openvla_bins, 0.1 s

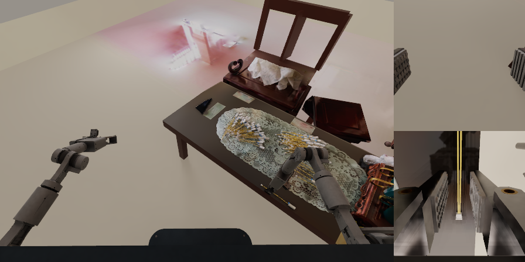R 355 277 898, 1 61 79, -66 60 -46, 19. L -442 31 913, -2 -15 99, 100 -1 2, 81. Base. Camera 912, -1 -61 -79

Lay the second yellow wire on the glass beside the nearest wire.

134 123 123 128 126 129 67 128 128 128 128 128 128 255 128 128 128
